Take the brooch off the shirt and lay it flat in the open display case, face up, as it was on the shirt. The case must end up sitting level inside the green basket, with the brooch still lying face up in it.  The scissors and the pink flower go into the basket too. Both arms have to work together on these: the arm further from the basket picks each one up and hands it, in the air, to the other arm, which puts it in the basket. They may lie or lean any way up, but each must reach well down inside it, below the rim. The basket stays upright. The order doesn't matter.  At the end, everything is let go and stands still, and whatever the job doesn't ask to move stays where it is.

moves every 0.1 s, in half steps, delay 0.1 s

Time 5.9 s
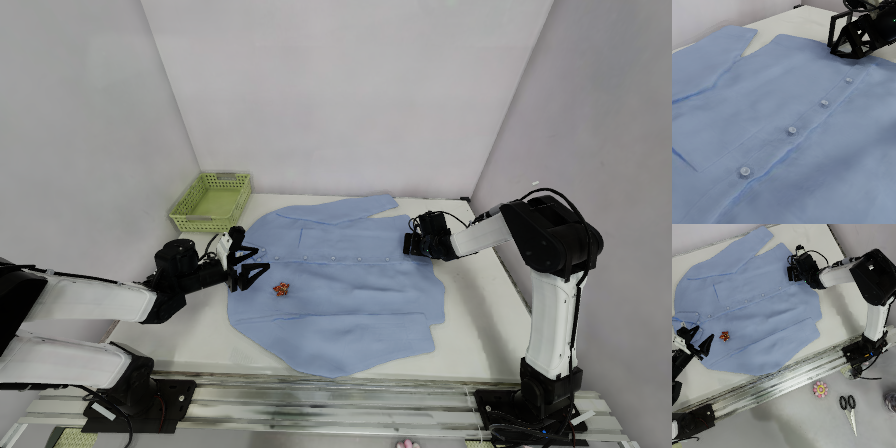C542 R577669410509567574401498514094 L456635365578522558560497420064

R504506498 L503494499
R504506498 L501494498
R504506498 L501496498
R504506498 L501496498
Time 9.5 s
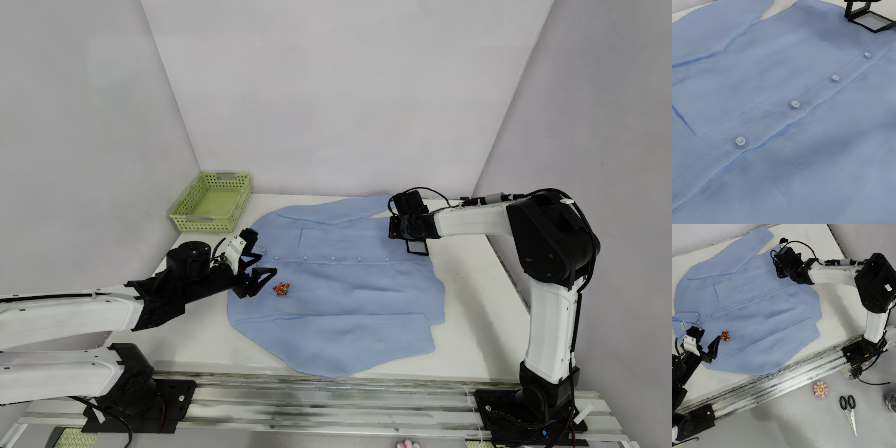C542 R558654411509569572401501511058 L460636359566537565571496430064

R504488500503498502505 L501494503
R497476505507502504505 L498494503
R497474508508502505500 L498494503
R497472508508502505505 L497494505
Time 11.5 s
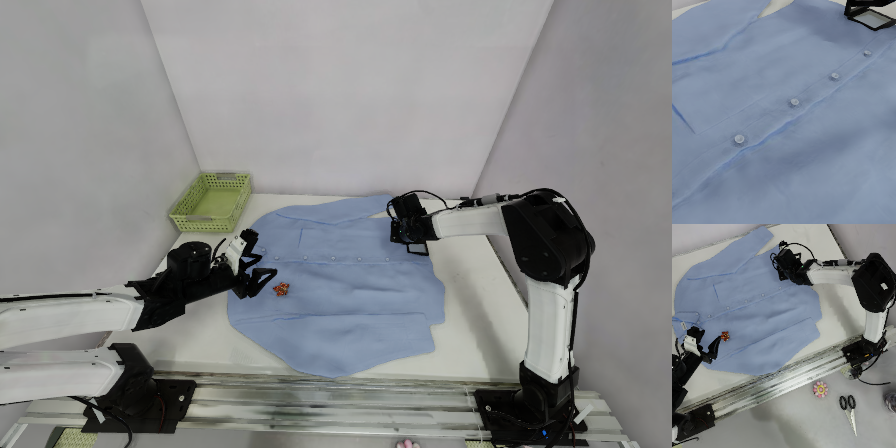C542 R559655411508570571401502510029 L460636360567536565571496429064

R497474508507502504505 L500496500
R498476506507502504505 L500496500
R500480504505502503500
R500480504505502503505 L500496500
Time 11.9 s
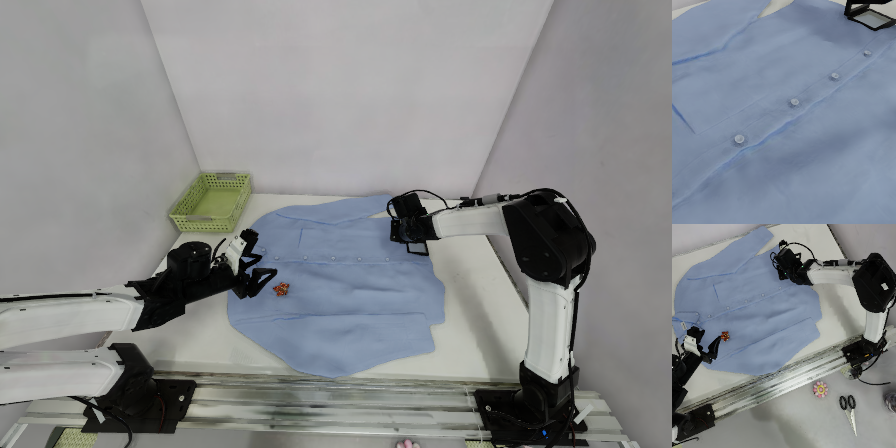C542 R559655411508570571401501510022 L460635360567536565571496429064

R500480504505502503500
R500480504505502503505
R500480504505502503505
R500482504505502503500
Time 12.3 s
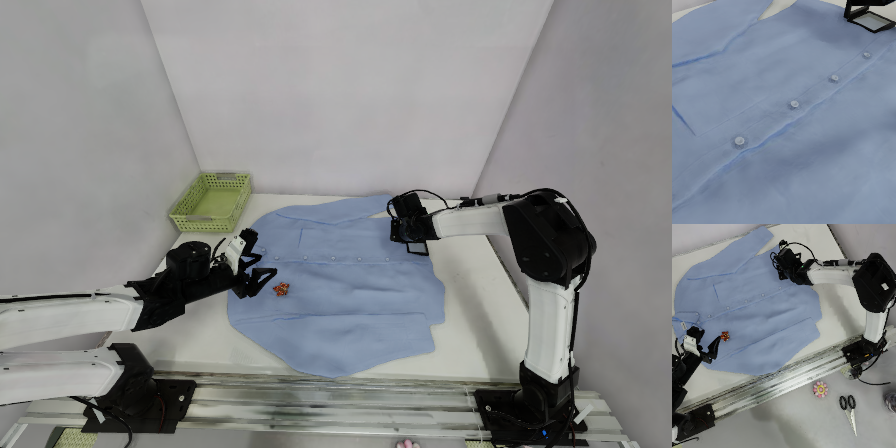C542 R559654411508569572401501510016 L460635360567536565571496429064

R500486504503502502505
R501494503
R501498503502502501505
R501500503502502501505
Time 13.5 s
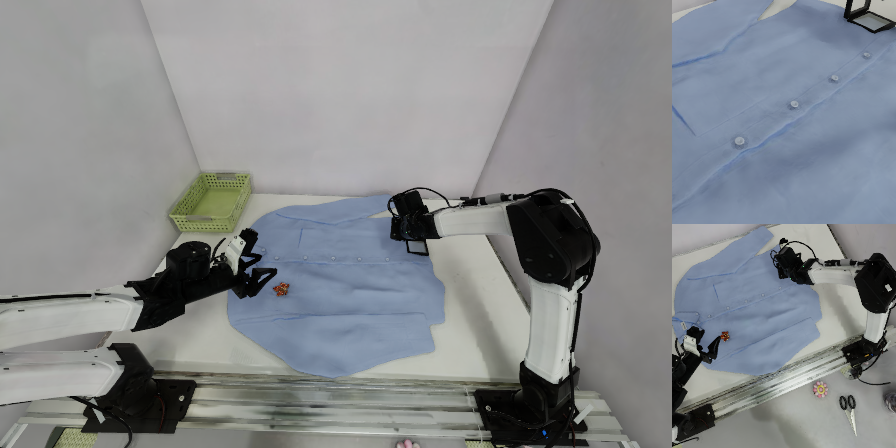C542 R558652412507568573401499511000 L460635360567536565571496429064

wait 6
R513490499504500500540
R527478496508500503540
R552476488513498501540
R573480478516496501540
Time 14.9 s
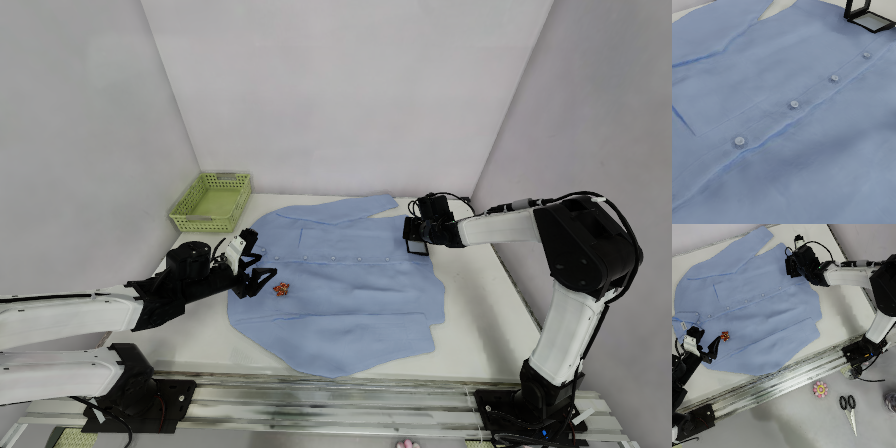C542 R574650409509561579401497514092 L460635360567536565571496429064

R492536516503490499500
R487542520501492498500
R490556508495492497500
R491558499492494495500
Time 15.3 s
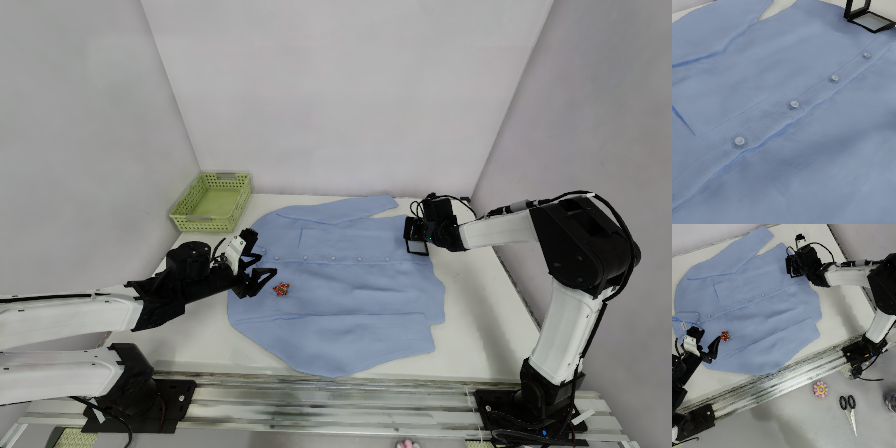C542 R574652412507558581401496512092 L460635360567536565571496429064

R493548493492494495500
R495546490492494495500
R497552486488496493500
R497558482486496491500
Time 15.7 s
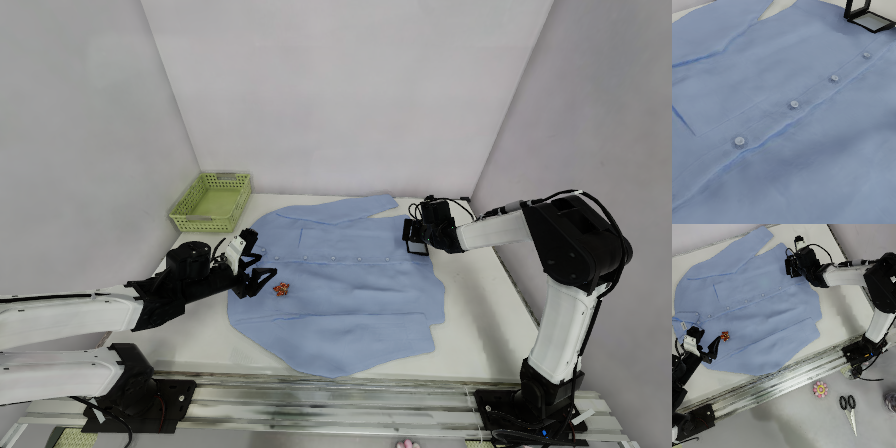C542 R573652412507558581401496511092 L460635360567536565571496429064

R497558482486496491500
R497554482488496493500
R497550482488496493500
R497548482488496493500
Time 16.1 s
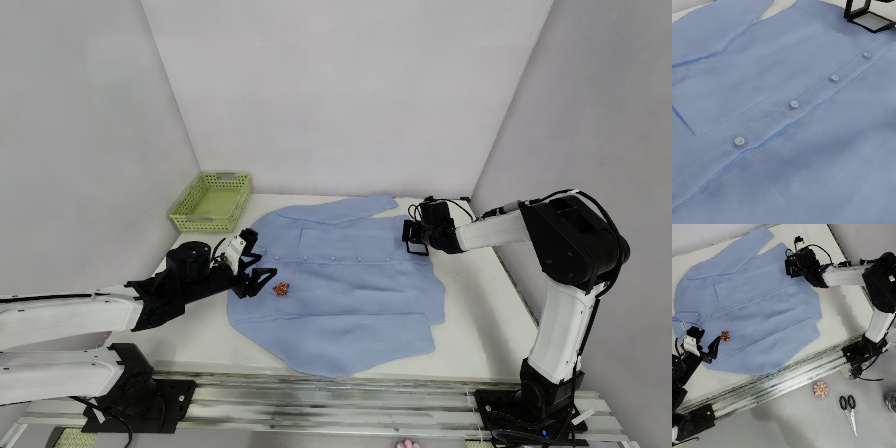C542 R573653412507559581401497511092 L460635360567536565571496429064

R497548482488496493500
R497550482488496493500
R497548482488496493500
R497548482488496493500
R497548482488496493500
R497548482488496493500
R497548482488496493500
R496546483490496494500
R497532486493496496500
R494514494
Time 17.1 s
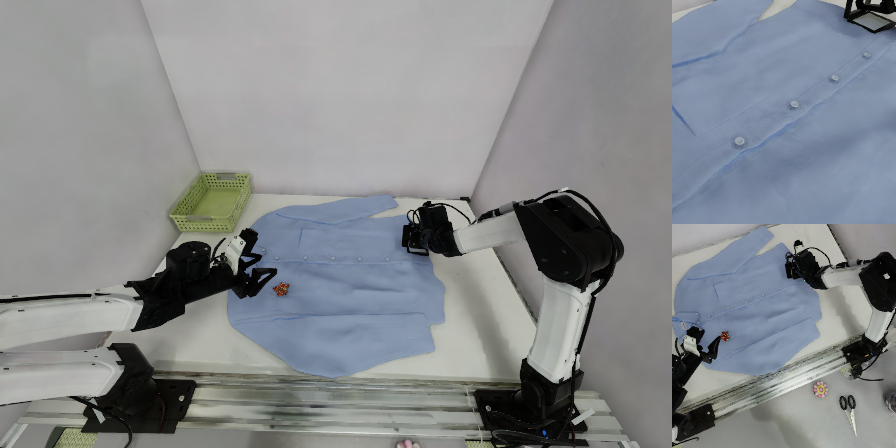C542 R574660409508563577401501510092 L460635360567536565571496429064

R494498501
R495494504
R496496502
R496496502
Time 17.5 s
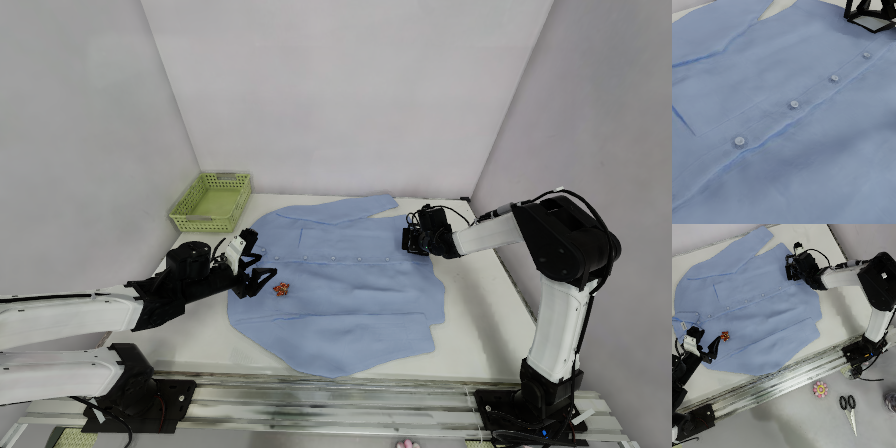C542 R574660409508563577400501510092 L460635360567536565571496429064

R494496501
R494496501
R496496502
R494496501
R494496501
R494496501
R498514506
R500528512
R501530510
R504534509499500502500
R505524510
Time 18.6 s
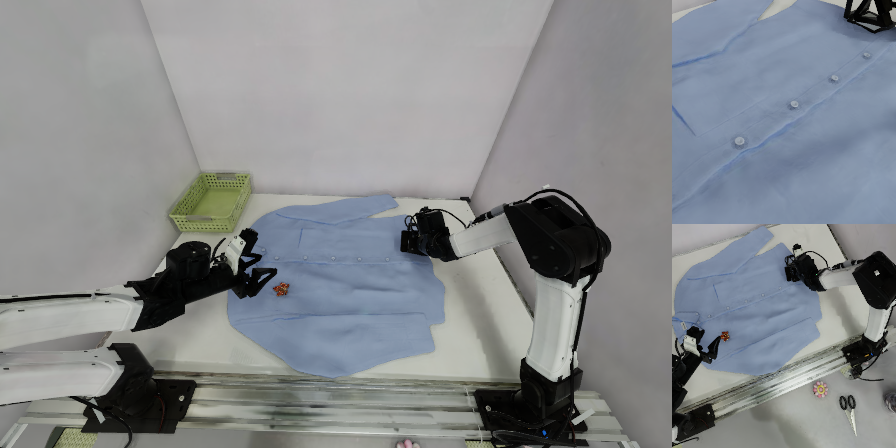C542 R573665410508563577400502509092 L460635360567536565571496429064

R503518514
R506518513
R506512513
R507510511
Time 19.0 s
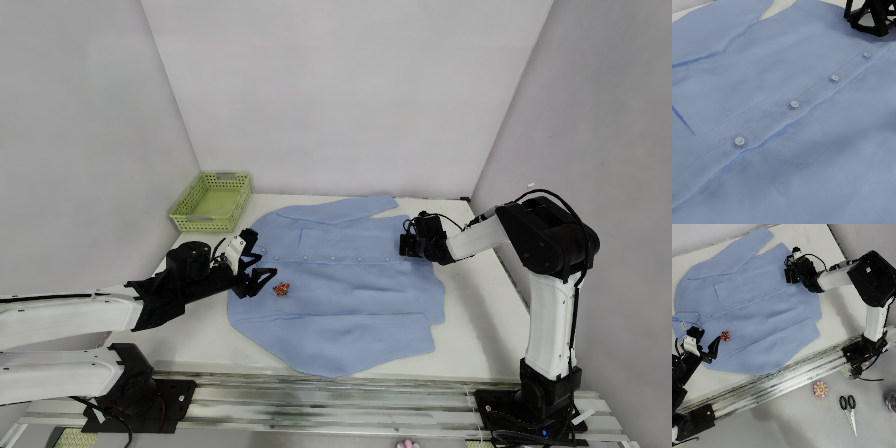C542 R573668410508563577400502509092 L460635360567536565571496429064

R505510510
R505510508
R501510503
R498510499
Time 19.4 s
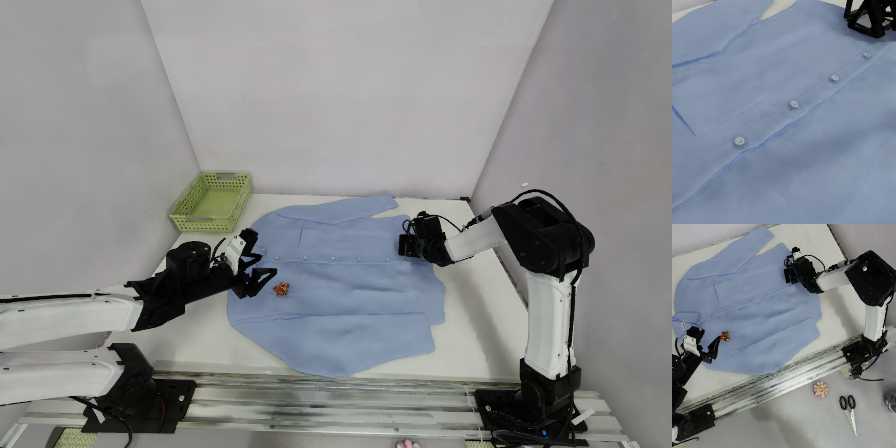C542 R573668412508562578400501509092 L460635360567536565571496429064

R499510497497500501494
R503508499497500501494
R504510498497500501489
R504508498497500501489
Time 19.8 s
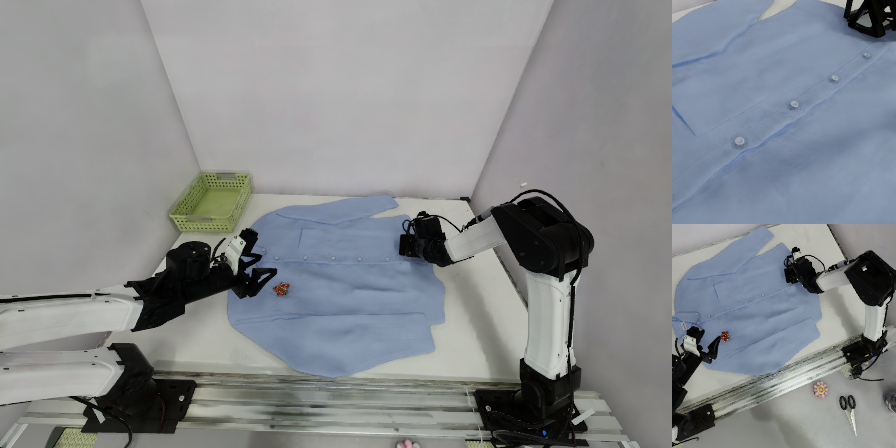C542 R573668412508562578400500509085 L460635360567536565571496429064

R504510498497500501489
R504508498497500501489
R504508498497500501489
R504510498497500501489
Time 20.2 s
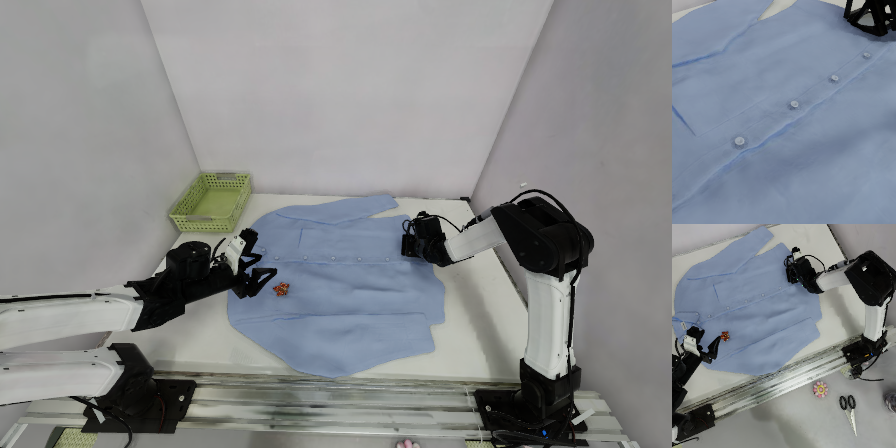C542 R573668412508562578400500509070 L460635360567536565571496429064

R504510498497500501489
R504508498497500501494
R504508498497500501494
R504508498497500501494
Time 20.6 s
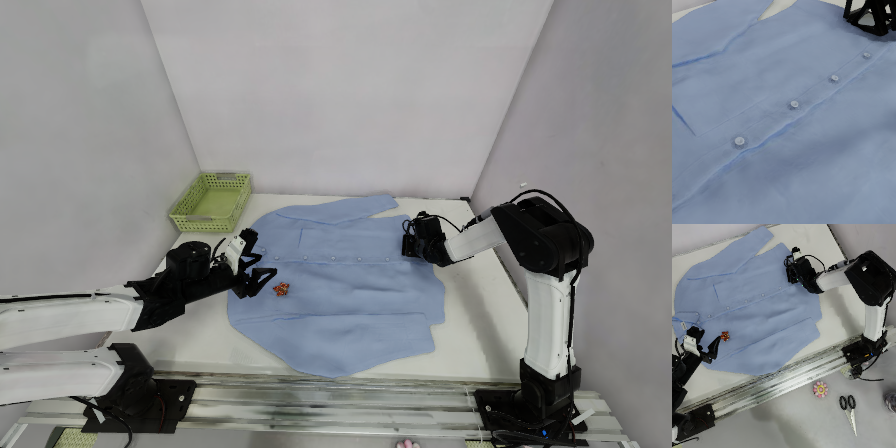C542 R573668412508562578400500509069 L460635360567536565571496429064

R504508498497500501504
R504508498
R504508498
R504508498
R504508498
R504508498
R501508498
R499508497
R499508497
R499508497
R499508497
R500508496
R499478502503500502500
R496448507508500505500
R495432508513500506500
R483406508510500506500
R474380507508502505500
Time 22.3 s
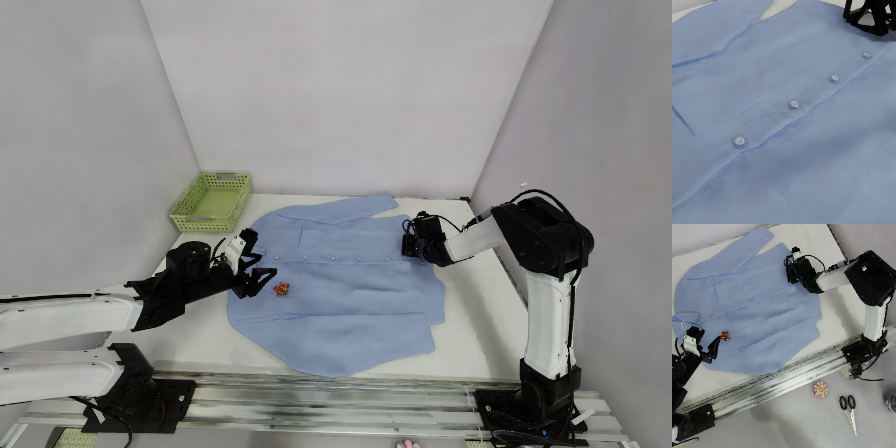C542 R573667411507562578400500509070 L460635360567536565571496429064

R449384510507506504500 L502494501499496502500
R419392515507510504500 L504486500497492501500
R413418511506512502500 L506482502496490502500
R416452499501518498500 L504484500492484505500
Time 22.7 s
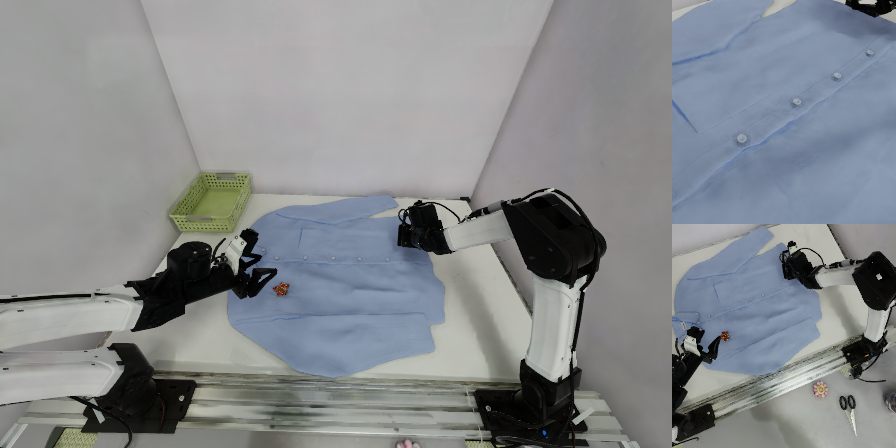C542 R562656413505562579400498508070 L461634359566537566572497430064

R427480496498524496500 L500494500486478508500
R432500495496528495500 L498506496481474512500
R426498493498530496500 L492516495477470514500
R423484491504530498500 L487524494474466514500
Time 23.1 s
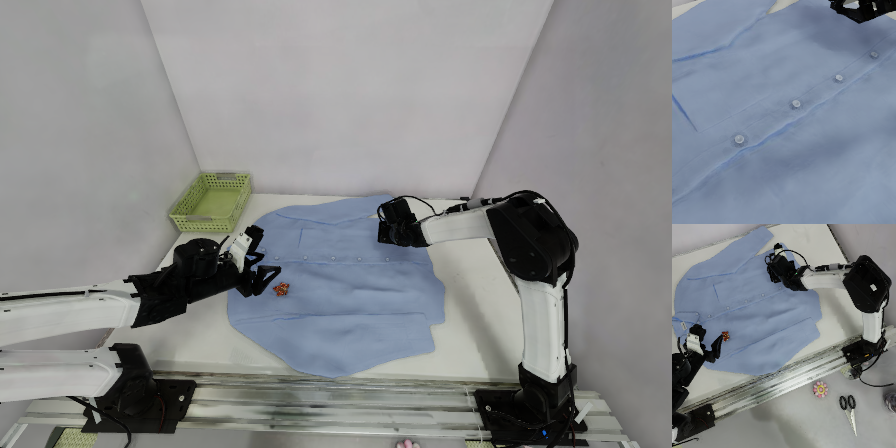C542 R547658412511565575401501514070 L463632358559543569577496437064

R425472495507530500500 L483532494473464516500
R426468493508530498500 L480536494472462518500
R426470493507530497500 L480536494472462518500
R432472492507530497500 L480532494475462517500
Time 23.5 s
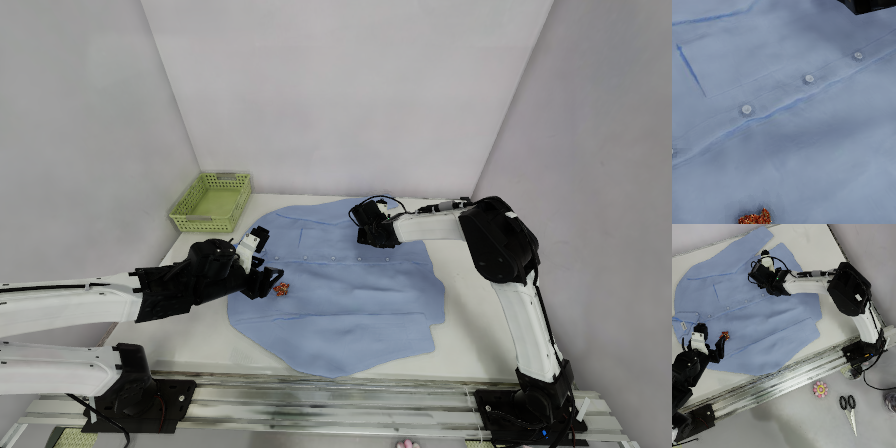C542 R534658413516565575402499522070 L463635356548553570584495446064

R432482488506530494500 L479534492475460517500
R435492483506528494500 L478538491474458519500
R453492484505526492500 L477534492477462518500
R471508482505520492500 L475540494477460518500
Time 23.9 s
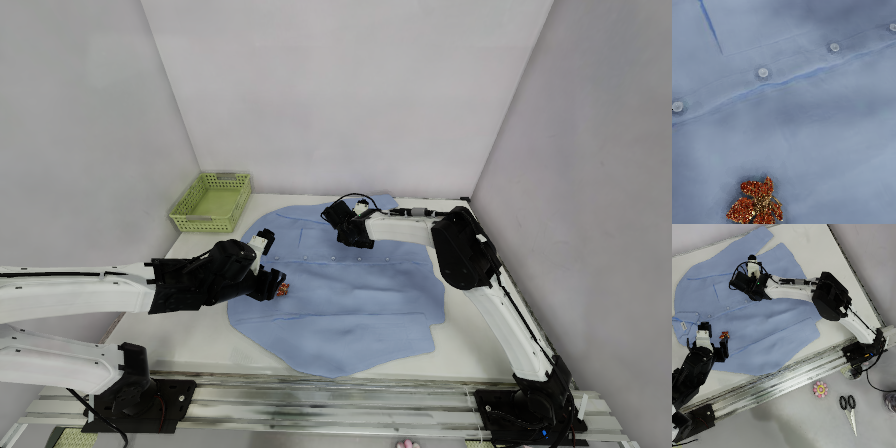C542 R520660413521565573405498530070 L464639355534564569591495459064

R488514485505518492500 L474542493477462518500
R501502491507514493500 L478538493480468516500
R502500497510512495500 L482536498487474513500
R503494495510508495500 L486530500493478507500
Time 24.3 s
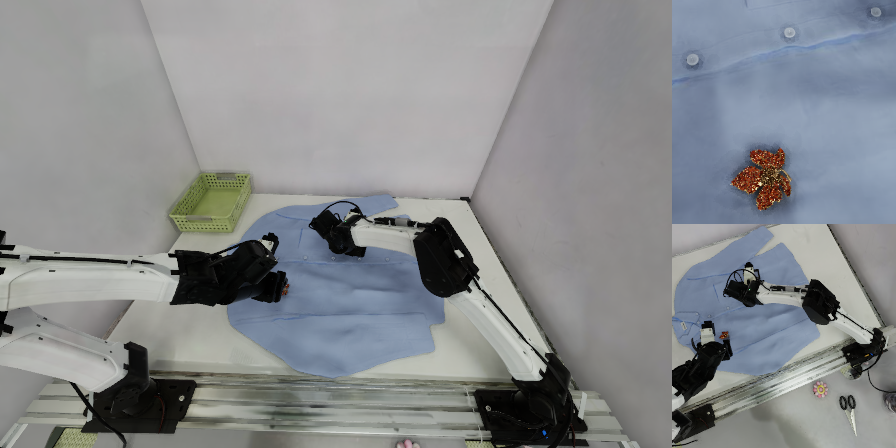C542 R518668411526567570406501534070 L463644354521573565596497472064

R501490498512508496500 L491528504497482505500
R501490498512506496500 L492518505498486503500
R502494497512506496500 L488514504500490504500
R502498494510504495500 L486510503500492504500
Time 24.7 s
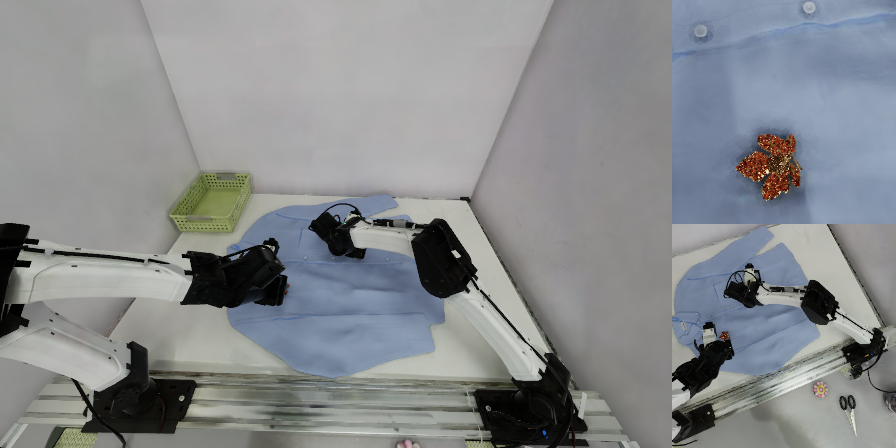C542 R518668411527565571406500535070 L462648354517575564597498477064

R503500492508504495500 L483512501500494504500
R503502492505504496500 L481518500498494506500
R501506491 L478522498497494508500
R502508489 L477528495497494508500
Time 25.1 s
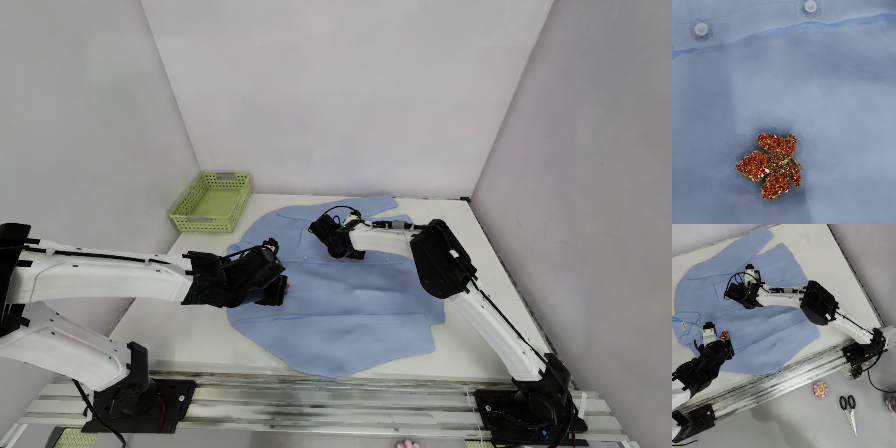C542 R518668411528563573407500536070 L462648354517575564597497477064

R502508489 L477528495497494508500
R504508490 L477526495497494508500
R502508489 L482520498498496506500
R502508489 L482518498498496506500
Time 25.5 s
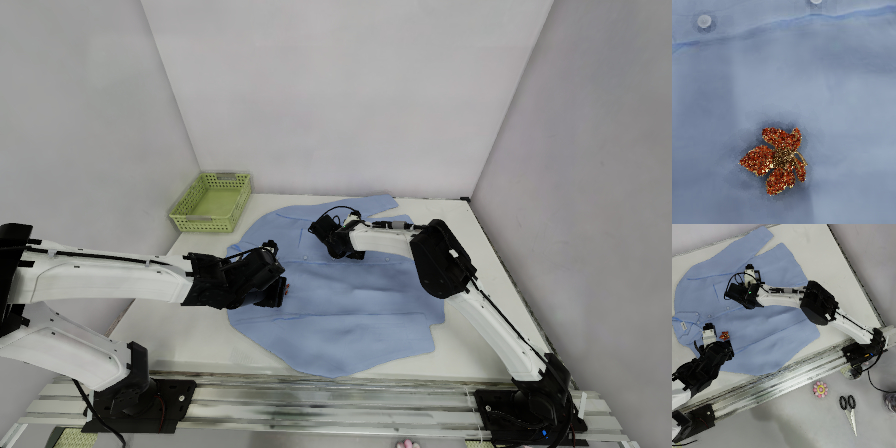C542 R518668412528562573407500536070 L462649353516575564597498477064

R502508489 L482518498498496506500
R502508489 L482518498498496506500
R502508489 L482518498498496506500
R502508489 L482518498498496506500
R502508489 L482518498498496506500
R502508489 L482516498498496506500
R502508489 L484514499498496506500
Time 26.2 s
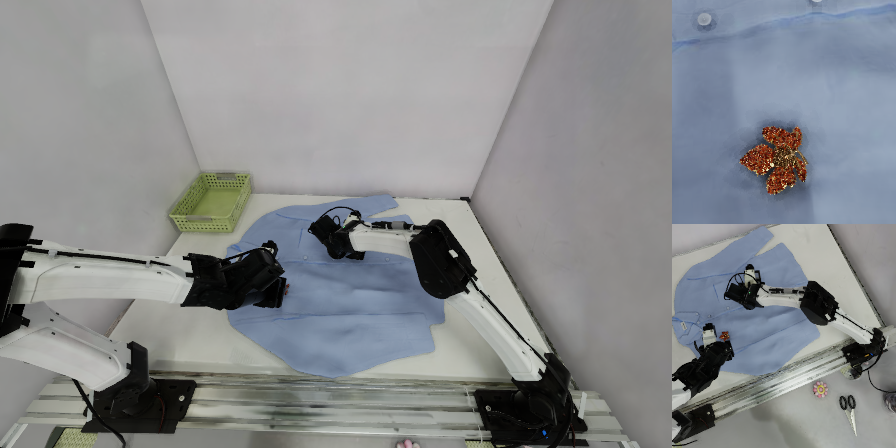C542 R518668412529561573407499537070 L461650353516576563597499477064

R501508491 L487508501500496504500
R503508492 L489506502
R503508492 L489506502
R502508494 L489506502
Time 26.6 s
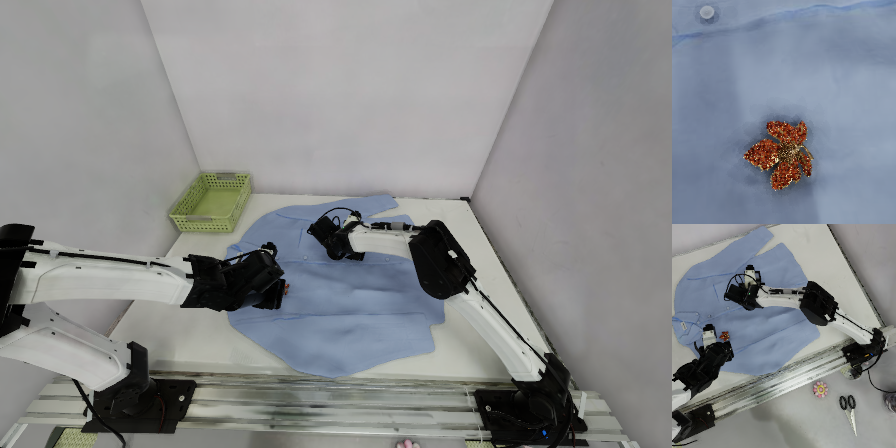C542 R519668411529561574407499538070 L461651353515576563598499478064

R502508494 L489506502
R502506494 L492506502
R502506494 L492504502
R502508494 L494502501
R502506494 L496502500
R502506494 L496500500
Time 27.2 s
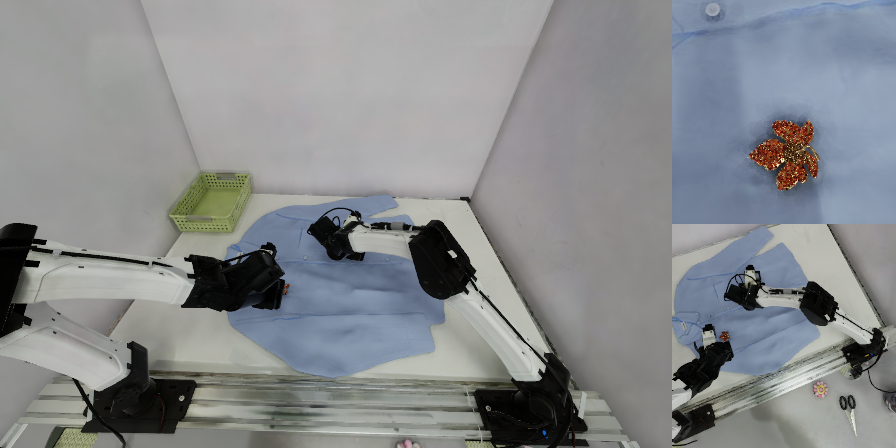C542 R519668411529561574407499538070 L460651353514576563598500479064

R502506494 L496500500
R502508494 L496502500
R502506494 L496502500
R502506494 L496502500
R502506494
R502506494
R500506496
R502506494497498498524
R502506494497498498524
R500506496495498497519
R497506493494496498500
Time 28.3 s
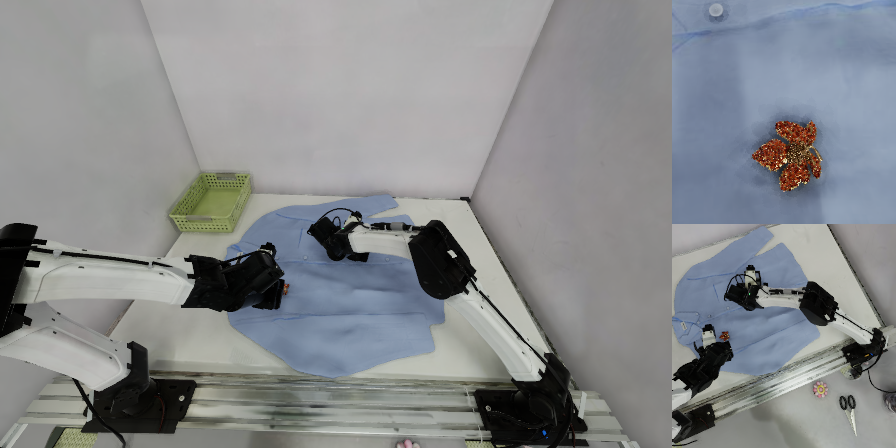C542 R519668411531560574408499539092 L460651353514576564598500479064

R496506495494496498500
R496506495494496498500
R491476499498496503500
R489446502503496507500
R485424505505496510500
R483396496507496511500
R480368487507496511500
R476342482508494514500
R477346492511496516500
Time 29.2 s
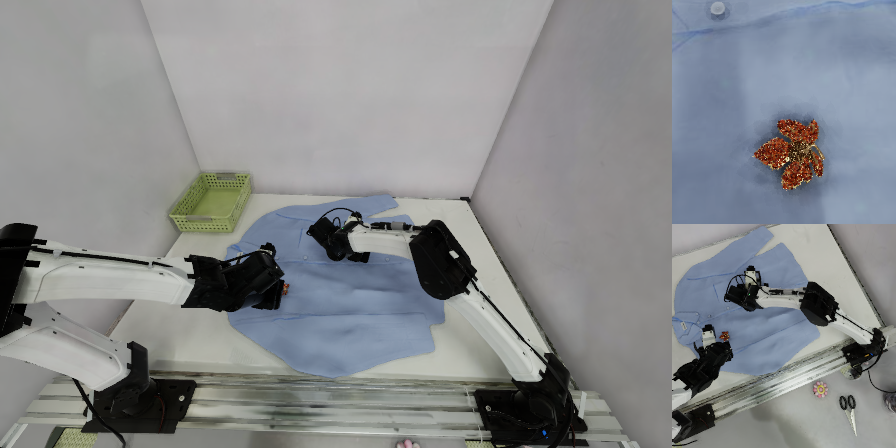C542 R519666408531562572408503538093 L460651353513576563598500479064

R479358503514498519500
R485378512515500517500
R504386490505494510500
R516380467497488508500
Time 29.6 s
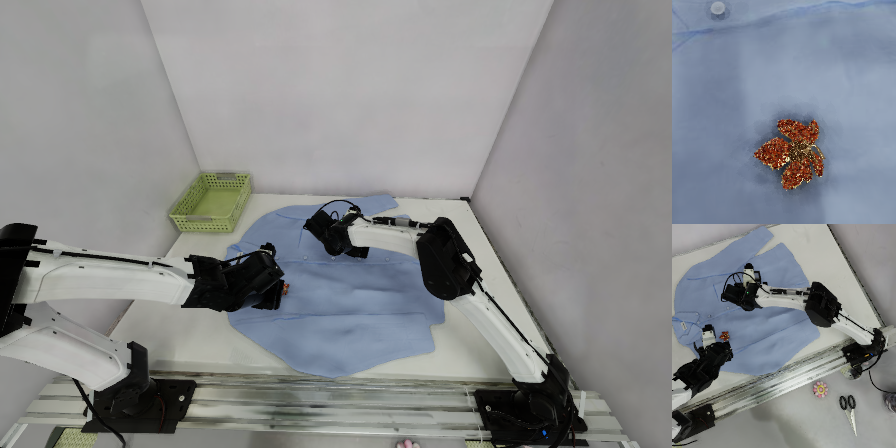C542 R518660406530562572407501537093 L460651353513576563598500479064

R523370453491484506500
R539364461491474511500
R550372477488466516500
R546402491491470514500
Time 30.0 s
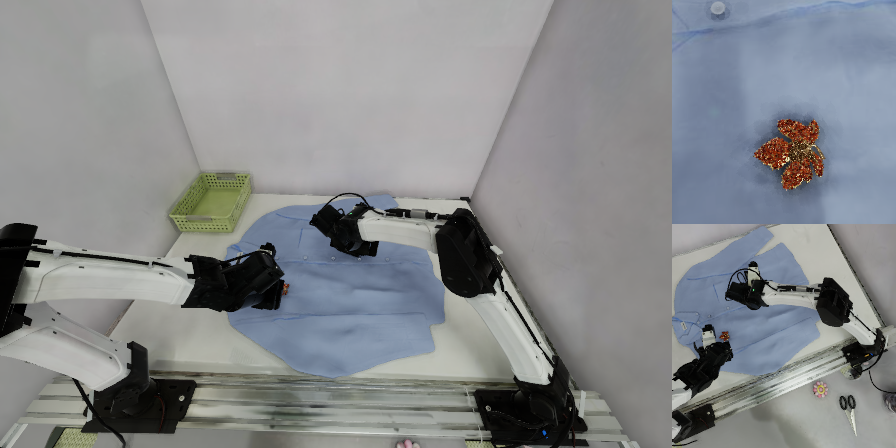C542 R526651396524571566404507528093 L460651353513576563598500479064

R548408509493468519500 L503512514506496499500
R554414520494464520500 L506524528513494499500
R543426511496466517500 L506524528513494499500
R544414509496464517500 L517532544520492494500
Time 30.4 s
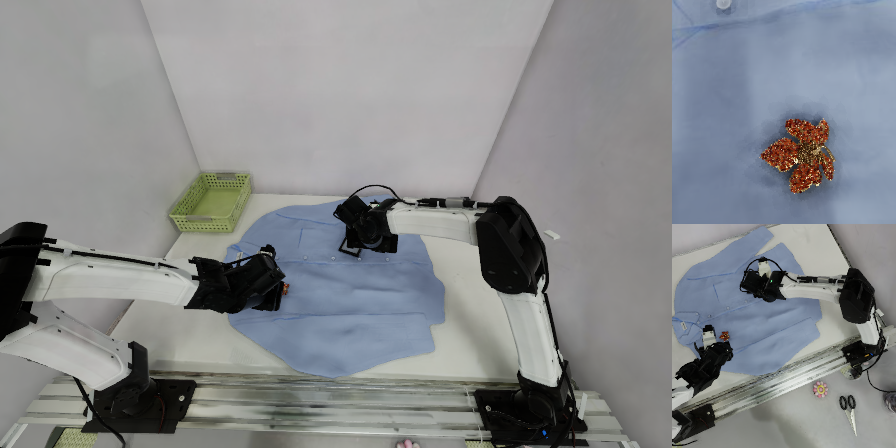C542 R536649394517578560402507518093 L458656354509576564598504481064

R539408506495462518500 L527532558528492489500
R538420496493462515500 L529534563531492489500
R546422491491462514500 L527532555526494488500
R548426492491464511500 L531512548525498487500
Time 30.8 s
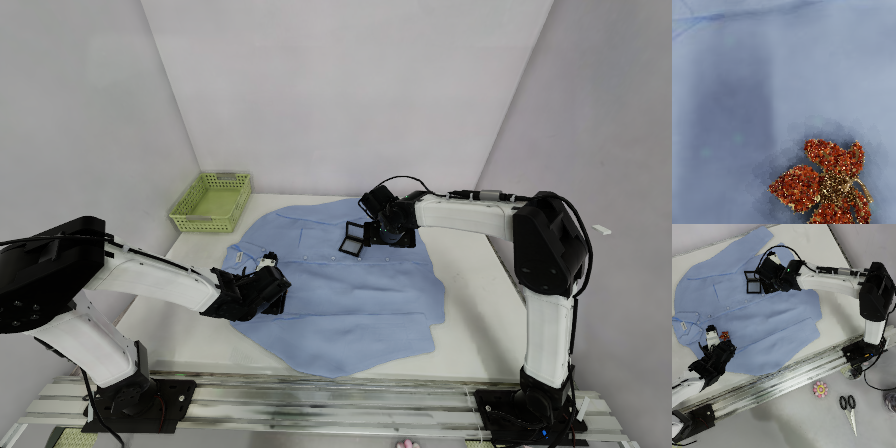C542 R543645392506584555400504505093 L458666359505572570599506487064

R545434488492466509500 L533502542521500485500
R529438492497472508500 L527496532516502489500
R523440493499474509500 L520500520510504492500
R519438496502476508500 L516504512506504494500
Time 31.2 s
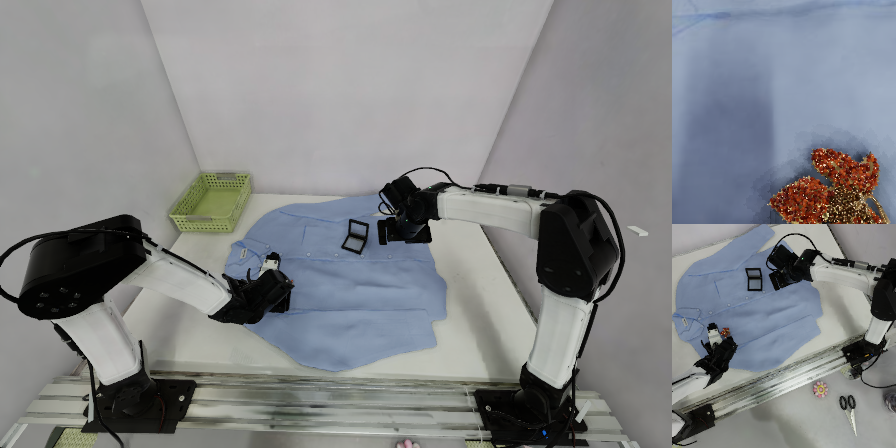C542 R550643390500588547400503495093 L461668364507566575599502489064

R517438499504480509500 L514506509505504496500
R510444506508484510500 L513504506504506498500
R501450513512488507500 L512504503500506500500
R495458516513490506500 L512504500500506500500
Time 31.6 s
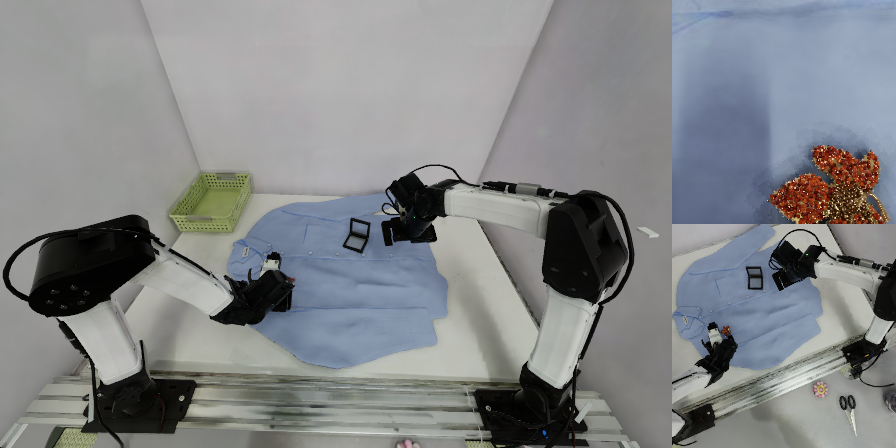C542 R552643389497590543401502490093 L461668365508564576599500489064

R493460519515492507500 L512504500499508502500
R491464522515492507500 L512504500497508501500
R489468524515492507500 L512504500497508501500
R488466526515492507500 L513504499497508501500
R488466526515492507500 L513504499497508501500
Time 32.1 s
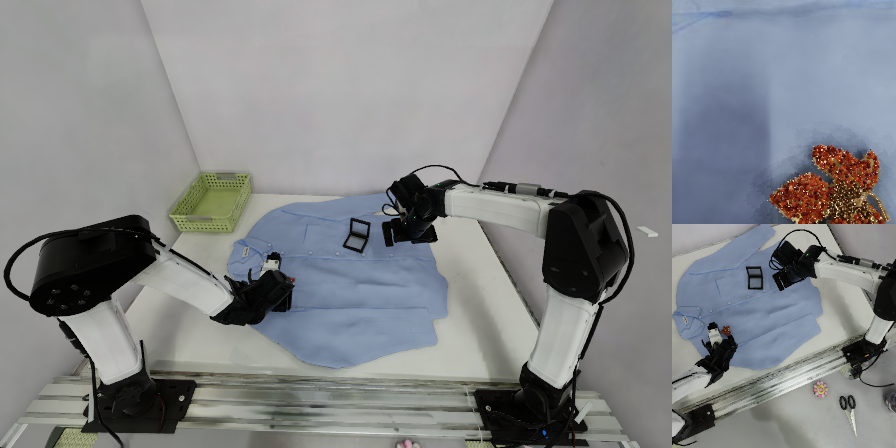C542 R552643389497590543401502489093 L461668365508564576599500489064

R489466524515494507500 L513504499497508501500
R489466524515494507500 L512504500498508499500
R491466522515494507500 L511504498497508501500
R491466522513494506500 L511504498498506499500
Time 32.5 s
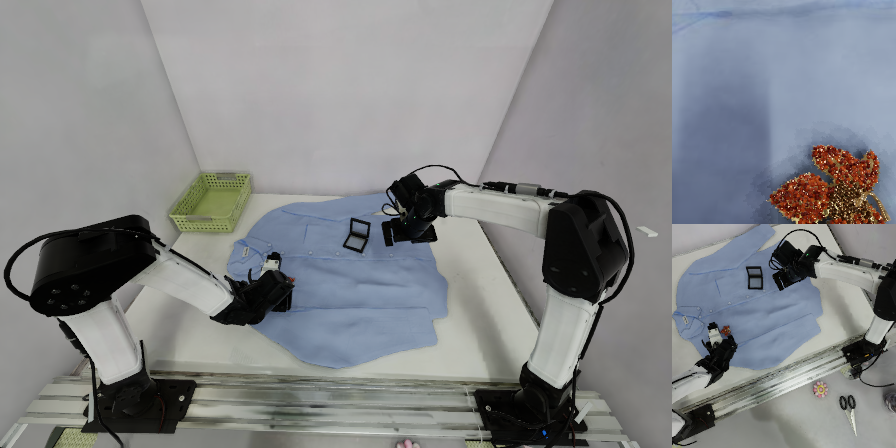C542 R552643389497590543401502489093 L461668365508564576599501489064

R491466522513494506500 L511504498498506499500
R491466522513494506500 L511504498498506499500
R491466522513494506500 L511504498498506499500
R491464522515494507500 L511504498498506499500
R491464522515494507500 L511504498498506499500
R490466520513494506500 L509504496497506501500
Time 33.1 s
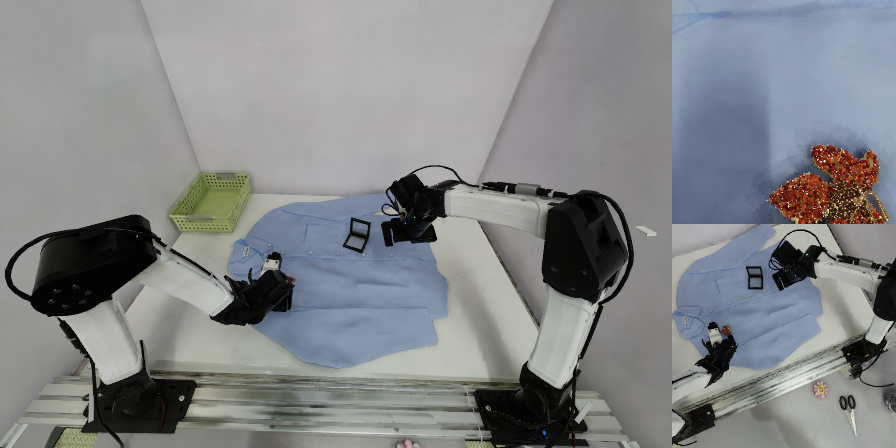C542 R551643389496590544401502488093 L462668365508564576599501489064

R493466519513494506500 L509502496497506501500
R494468517510496506500 L509502496
R494468517512496507500 L508502498
R494468517510496506500 L508502498
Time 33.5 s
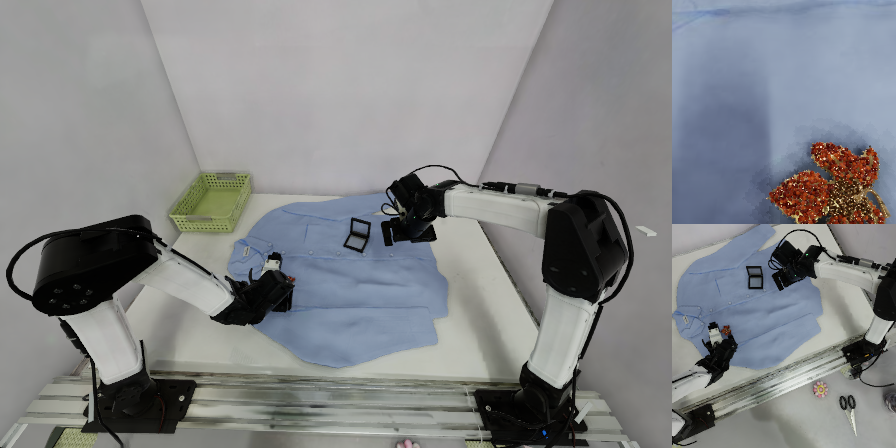C542 R551643389496590544401502487093 L462668365509564576599501488064

R492468516510496506500 L508502498
R492468516510496506500 L508502498
R494468517510496506500 L508502498
R492468516510496506500 L508502498
R494468517510496506500 L507502497
R492468516510496506500 L506500499
R492468516510496506500 L506500499
R494468517510496506500 L506500499
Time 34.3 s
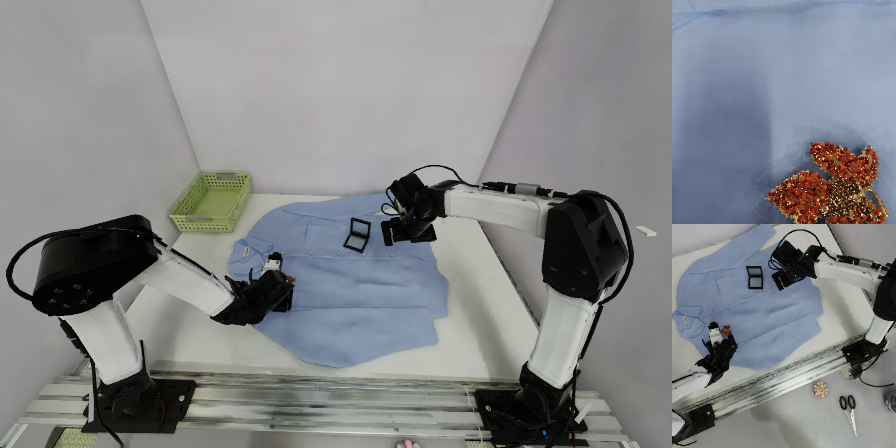C542 R551643389496590544401502487093 L462668365509564576599501487064

R494468517510496506500 L506500499
R494468517510496506500 L506500499
R492468516510496506500 L506500499
R492468516510496506500 L506500499
R494468517510496506500 L506500499
R494468517510498506500 L504500498
R494468517510498506500 L504500498
R494468517510498506500
